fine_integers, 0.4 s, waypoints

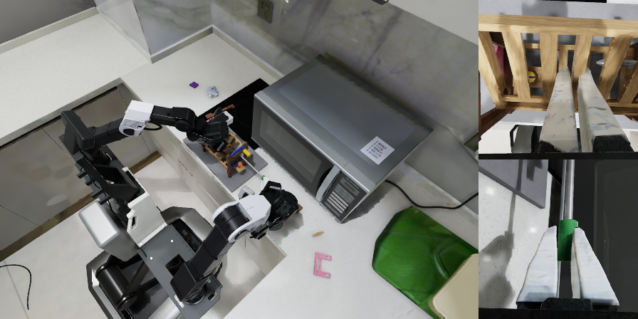R 414 -233 99, 58 76 -31, 48 -1 88, 16. L 405 -14 123, 59 1 -81, -1 -100 -2, 8. Camera 37 -514 989, 35 39 -85, 74 -67 0
41382,-23328,9927,12175,21009,17539,1573,40519,-1370,12269,-29668,231,-9713,777

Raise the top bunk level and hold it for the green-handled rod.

41295,-21945,9651,12233,21093,17551,0,40511,-1356,12281,-29665,250,-9713,0
